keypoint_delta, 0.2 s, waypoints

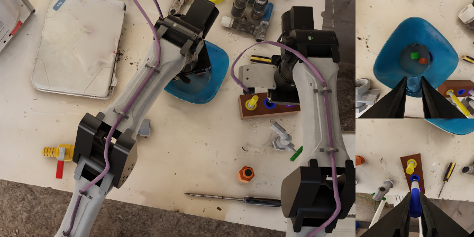R 226 872 276, 0 100 -1, 7 1 100, 16. L 23 902 346, 8 99 14, 97 -11 22, 25. Camera 990, 0 97 24, 100 0 0

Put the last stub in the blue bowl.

R501504500503501516501501485 L502514498489501498510499503
